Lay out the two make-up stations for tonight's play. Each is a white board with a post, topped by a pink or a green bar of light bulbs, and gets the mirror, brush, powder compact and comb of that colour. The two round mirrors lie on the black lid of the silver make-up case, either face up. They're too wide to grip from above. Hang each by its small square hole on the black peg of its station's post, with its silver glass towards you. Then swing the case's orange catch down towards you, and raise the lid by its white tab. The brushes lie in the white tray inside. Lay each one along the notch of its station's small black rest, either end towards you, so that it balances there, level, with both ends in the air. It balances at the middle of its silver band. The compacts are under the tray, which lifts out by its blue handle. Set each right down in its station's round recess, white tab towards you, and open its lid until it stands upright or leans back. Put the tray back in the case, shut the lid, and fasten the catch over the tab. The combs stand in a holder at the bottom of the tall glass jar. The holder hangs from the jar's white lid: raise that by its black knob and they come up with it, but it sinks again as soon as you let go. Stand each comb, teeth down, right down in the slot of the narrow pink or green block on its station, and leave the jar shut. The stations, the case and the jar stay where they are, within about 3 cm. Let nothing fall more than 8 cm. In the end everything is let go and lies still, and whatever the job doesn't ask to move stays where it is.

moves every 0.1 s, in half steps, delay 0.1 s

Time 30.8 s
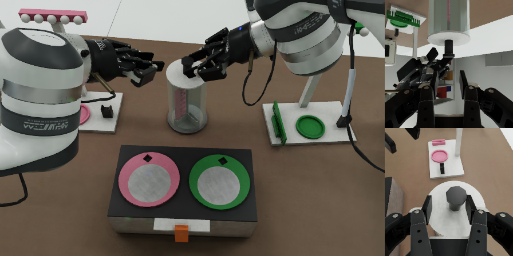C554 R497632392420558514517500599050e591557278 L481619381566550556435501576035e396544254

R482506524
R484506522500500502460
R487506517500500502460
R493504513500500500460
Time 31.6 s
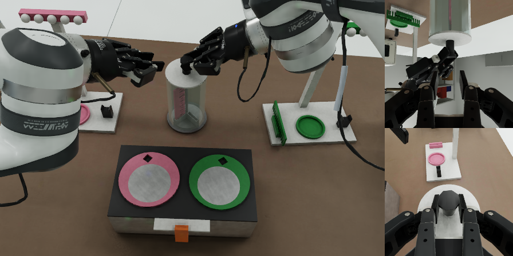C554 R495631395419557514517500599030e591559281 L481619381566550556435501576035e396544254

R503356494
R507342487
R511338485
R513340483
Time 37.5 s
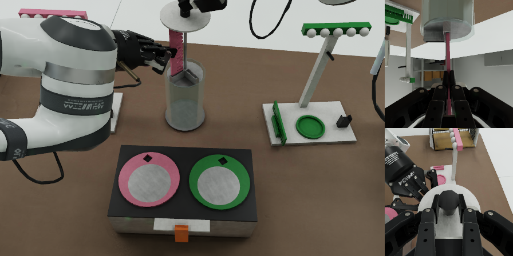C554 R495592394419557514516499599030e591553273 L488620391565550558434499575005e404545263

R507504505 L407504442498504504496
R507502505 L404512440499506510496
R507502505 L407516444499508512496
R507502505 L405522450498508518496
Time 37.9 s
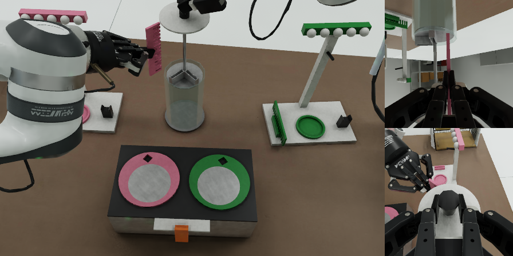C554 R495593394419557514516499599030e591553273 L476620388562551560433494574005e398544257

R507502505 L402526454498508522496
R505502506 L400530459498508526496
R502500504 L426524462498506518496
R500524502 L426524462496506518496
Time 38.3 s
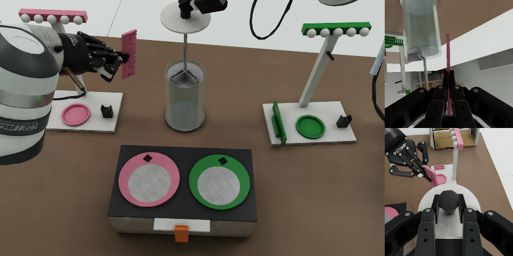C554 R495593394419557514517500599030e591554273 L462622387555558560435484575005e395544251

R500548502 L424526462496508522496
R500570502 L410530464496508526496
R498560502 L432524462496506518496
R496564504 L430526460496506520496
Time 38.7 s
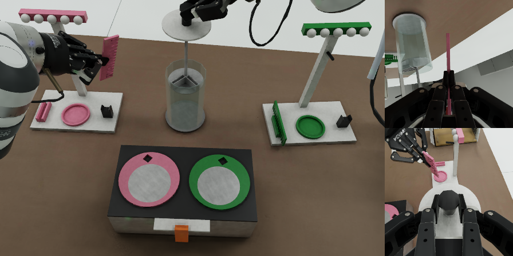C554 R496599394420558513517502599030e591554274 L450625388549563560439475576005e394544248

R494564505 L428526458496506524496
R492570505505500506490 L414530459496508528496
R492552505507500505490 L434526460494506521496
R492562505505500506490 L460520459507528530496
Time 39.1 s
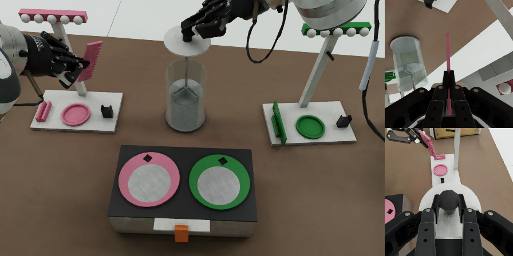C554 R496609394420559512517502599030e591555276 L439628388541568560445466576005e394544245

R492570503507500505490 L486514459520550542496
R494568503507502505490 L498510460524556544496
R494578503507502505490 L499510462531568554496
R494586503505502506490 L499510464537576561496
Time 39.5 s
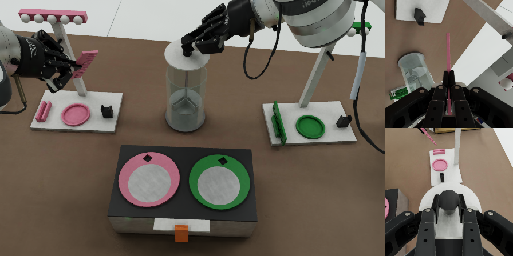C554 R496619394420559512516502599030e591556278 L436628387539570559469450581005e393545244

R494568503504502504490 L497508466530562550496
R494556503504500504490 L497508466533568553496
R494544503506500503490 L497508466539578561496
R494526505507502505490 L497508466546590570496
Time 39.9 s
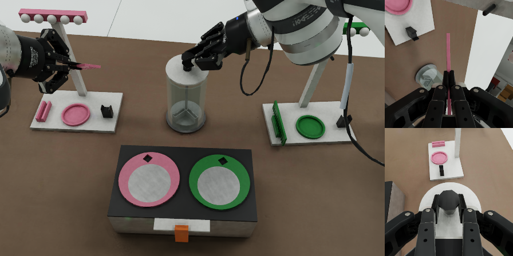C554 R496629394420559511516503599029e591558280 L437629387539571559513432573005e391545245

R494514505507502505490 L497510466549596576496
R494504505507502505490 L499510464549598578496
R494500505507502505490 L501510464551598578496
R494500505507502505527 L477526470534574563496
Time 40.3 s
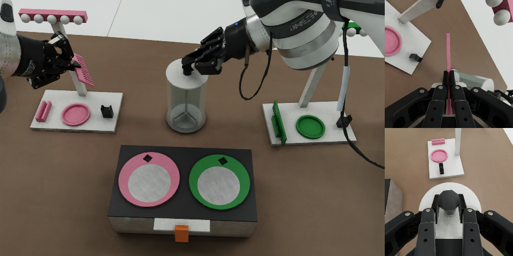C554 R496632394420559511516503599029e591559281 L436629387538571559567435535005e387545245

R494500505507502505527 L454546476516548549496
R496500504506500503527 L434562482506528540496
R498498504504500502520 L444556483500516528496
R520476498504500500538 L439562489496512528496
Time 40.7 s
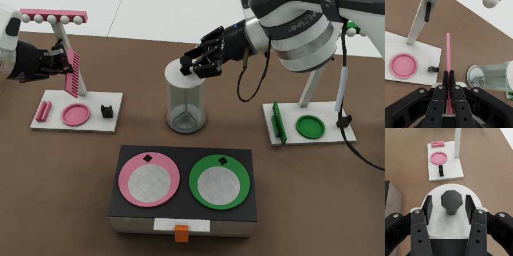C554 R495632394419557513517502599053e591558281 L430632387534573559587452509005e385545246

R539456493502500498532 L434570498495512533496
R557436485502500496532 L424578503495512537496
R552440477500500496522 L440570501494510529496
R538456448499498484509 L440570503494510529496
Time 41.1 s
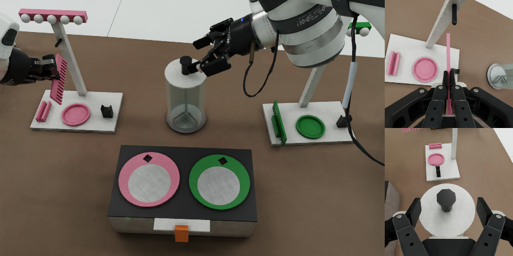C554 R499627395419557515517500598083e592557279 L420639388526578557593464506005e387545248

R521476424496496474500 L438570505495510533496
R512490405493496466500 L426574508493512535496
R511494419493498468500 L440562505492510529496
R511496417495498466500 L441564509492510529496
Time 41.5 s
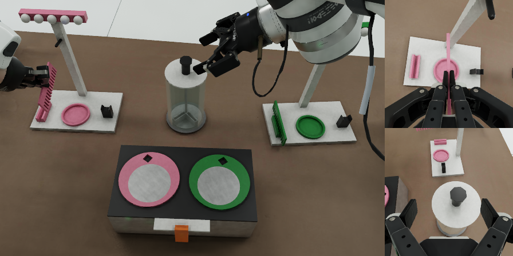C554 R500623388423563513515498599088e592553272 L411647389517582555597477503005e390544253

R515500416495500464500 L439564511493512531496
R514502412494500460500 L431572514491512535496
R516500428495500468500 L445562511492510527496
R516500426495500466500 L461574515494506519496
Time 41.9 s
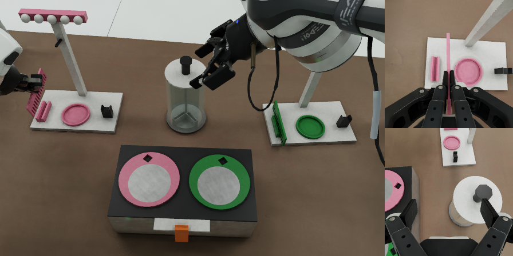C554 R499623377433573511513497599088e591549265 L401654392508585553600491499005e393545259

R519504424495500464500 L478584522495506512496
R519506418494500460500 L484598525495506512496
R516502434497502468500 L488584521495504508496
R516508428497502464500 L493560515495504507496
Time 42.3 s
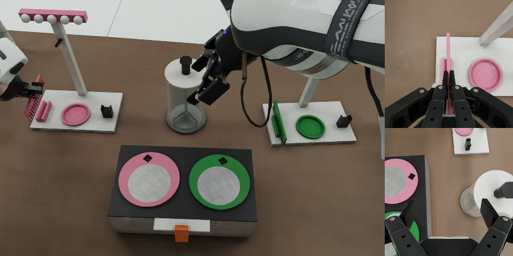C554 R498625367443582508510498599088e590547259 L397664395504586552600498497005e396546269

R517516420496500460500 L497534506496502504496
R520518426496502460500 L500514500
R515524422498502458500 L499506492
R517530422498500456500 L499506490
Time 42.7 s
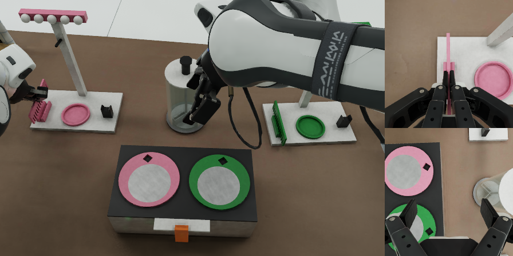C554 R497628357457590505507498600088e588546255 L397669397502586551600500497005e398548275

R520528430498502458500 L501508488
R518532432498502458500 L501508488
R520538434498502456500 L501508488
R519536442500502460500 L501508488
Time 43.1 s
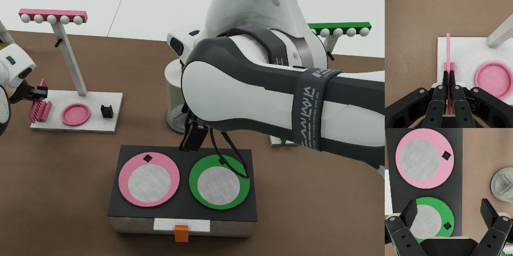C554 R496635345474597501504500600088e587546253 L397669397502586551600500497005e398548275

R516548448501502462500 L499504490
R512560457501502464500 L499502494
R511566465499502466500
R509572483500502474500
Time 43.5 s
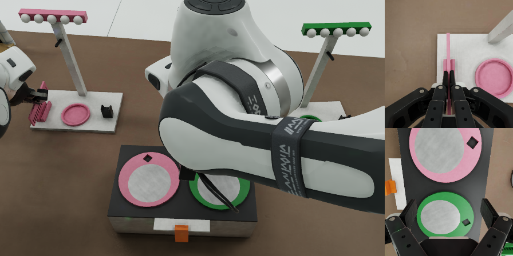C554 R496642334490600499501501600088e585546253 L397670396502587550600500497005e398548275

R508568501503504484500
R511560515503506490500
R510550523505506492500
R508532523507506493500
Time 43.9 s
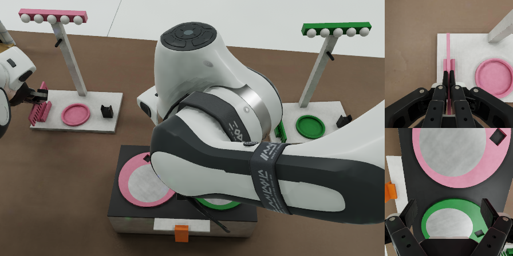C554 R496653330497600496500504600088e583548257 L397670396502587550600500496005e398548275

R508524523509506493500
R506520524510506495500
R508520521510506495500
R508520521507506493500
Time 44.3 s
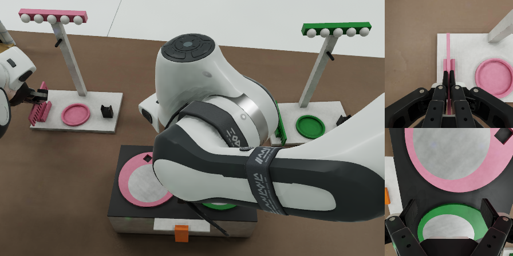C554 R496657330497600496501504600088e583549259 L397670396502587550600500496005e398548275

R508522521507506493500
R506522524507506493500
R504522524508506495500
R504516522510506495500
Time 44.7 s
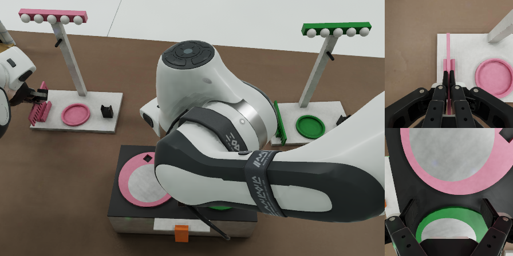C554 R497660330498600496501504600088e582549260 L397670396502587550600500496005e398548275

R506510522510504495500
R506504522509504493500
R508502521507504493500
R508502521507506493500
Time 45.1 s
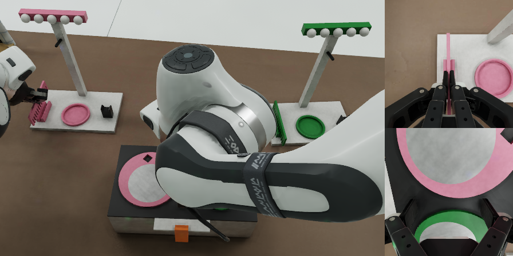C554 R496661330497600496501504600088e582549261 L397669396502586550600500496005e398548275

R508502521507506493500
R506502518506504495500
R501500512
R497500510
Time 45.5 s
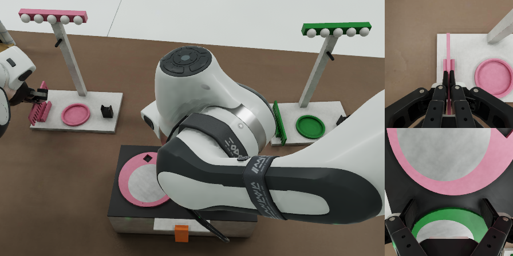C554 R498661332500600499503501600088e582550261 L397670396502587550600500496005e398548275

R497500508
R497498506
R496498504
hold
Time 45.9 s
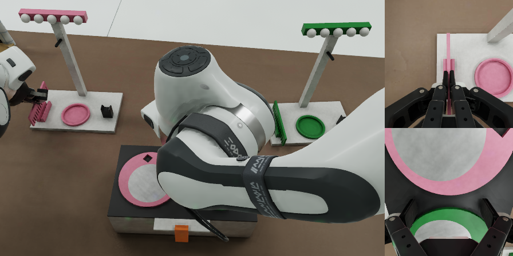C554 R498661333500600500503500600088e582550261 L397670396502587550600500496005e398548275

hold
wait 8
R518498496 L502506502
R534498497 L502514502498502500496
R550498496 L502524504
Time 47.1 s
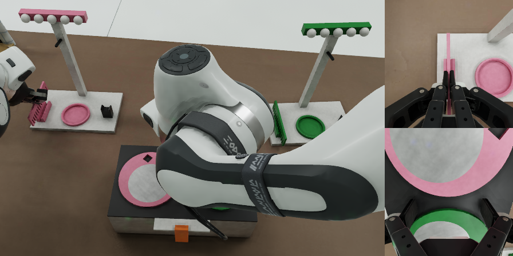C554 R497661333500600500503500600088e582550261 L396670396502587550600500496005e398548275

R566498494 L503534506
R577498489 L501544508
R583498483 L499552510
R581498481 L495546514
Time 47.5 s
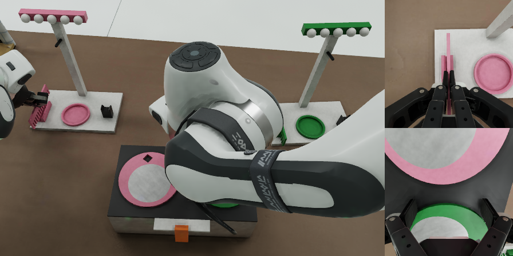C554 R502661335500600500503500600088e583549260 L397672394504587549600499494005e399548275

R576498479 L494536521
R559498481 L496530522
R541498482 L500526522
R527498484 L500524522
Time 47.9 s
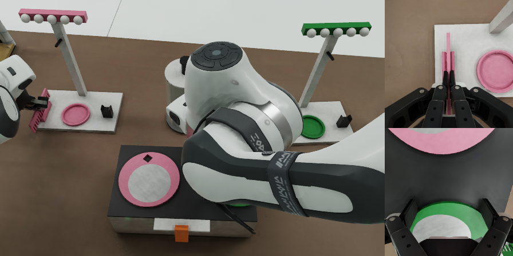C554 R510661335502600499503501600088e585547256 L397674394504587549600499494005e399549277

R519498484 L500522524
R519498486 L500520522500496502532
R515498489 L499516516500498502532
R499468494 L498478502500498500531
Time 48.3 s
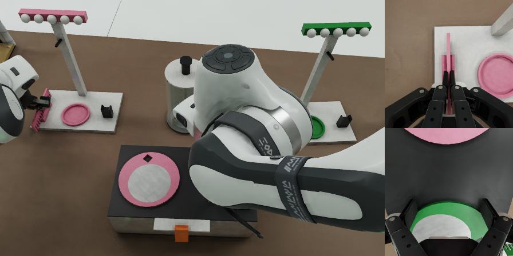C554 R512661333500600499503501600088e586546253 L397676396503587549600500495011e400549280

R494468497 L499468494500498500519
R480442500 L500432482500498498507
R482454498 L502436474
R478452498 L501430462
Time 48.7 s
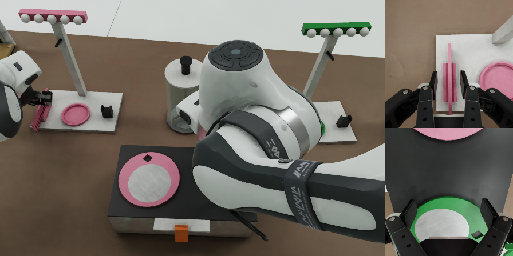C554 R513657333499600501503499600088e587545249 L396674399501587550600502495037e400550280

R474454498 L502434452
R490462499493510511500 L502452450
R508466497490522523500 L500468450
R526474502489526529460 L522478436491488493540
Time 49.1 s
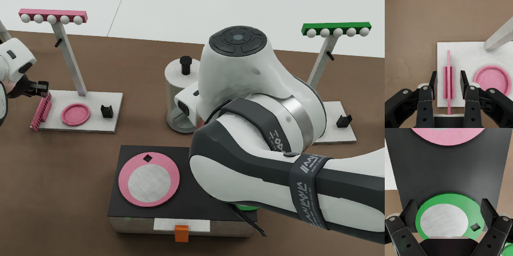C554 R511651332496600500506500600088e588545246 L397666399502586551600501495037e397548275

R543480504491528529460 L545482424487478487540
R539488505494524525460 L557480421487474485540
R534494499494524525469 L565472414485470485538
R528496498492524525485 L564468410485468485526
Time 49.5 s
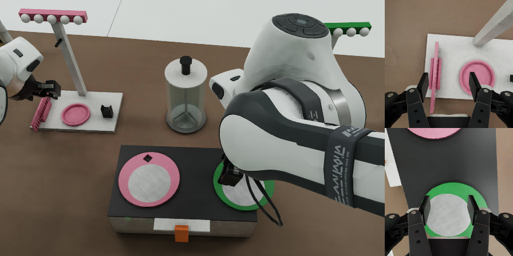C554 R517648333480598496520508598052e591543240 L405665395503588547600494504068e397547270

R524496498490522523493 L555470413485470487513
R526496500488522523500 L553470413487468489500
R524494502486524525500 L550472411485466491500
R520496502488522523500 L543474416487466493500
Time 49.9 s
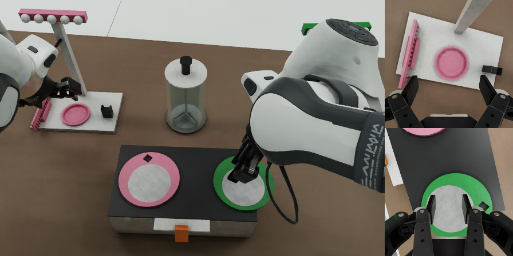C554 R522648333466594495531516594040e593543235 L417662388505591542597486519088e398545264

R522496502486520523500 L545474416487466493500
R522496500484520525500 L545474416488464495500
R520496498484518523500 L537476418488466497500
R522494496480518524500 L539474418488464497500
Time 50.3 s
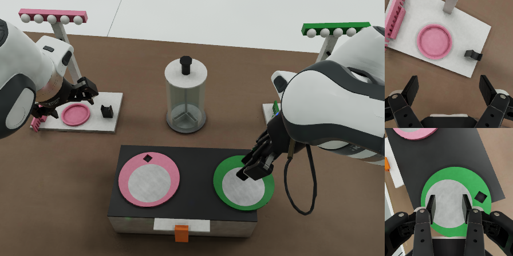C554 R527648334453588495539526588040e595543233 L430660380505593536592481535088e399545259

R522492494478518526500 L539472420488462497500
R517490492478516524500 L534472427488464497500
R520490494476516526500 L540470428488462497500
R519490492474516526500 L546468430488460495500
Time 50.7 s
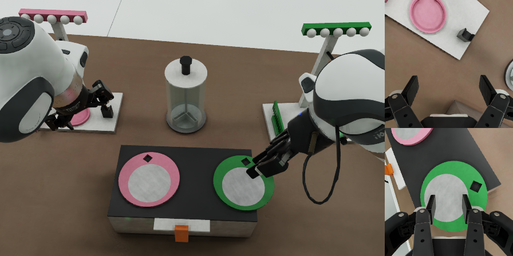C554 R532648334441581495545538581040e596543233 L440658372504595531584480550088e400544254

R515490493476512526500 L544470432488462495500
R518490494474512526500 L548470430488460495500
R518490496472512529500 L550470429486458495500
R516492499474512526500 L542472432488460497500
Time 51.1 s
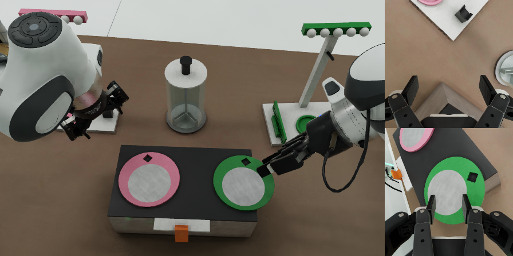C554 R536647334431572493546552572040e598543234 L451656365504597525574480565088e402544252

R518496500472510527500 L544470432488460497500
R518498502470510529500 L546470432488458499500
R514502505470508527500 L541472436488462499500
R517504509468508527500 L543472436488460499500
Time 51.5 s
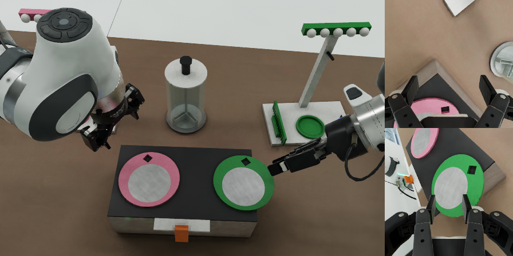C554 R541645333421561493544565562040e599543235 L462654358504598519560482578088e403544251

R519508510466508529500 L547474436488458499500
R517508511468506527500 L541476440488460501500
R517512513466506527500 L545478440486460503500
R515514513464506529500 L549480439486458503500
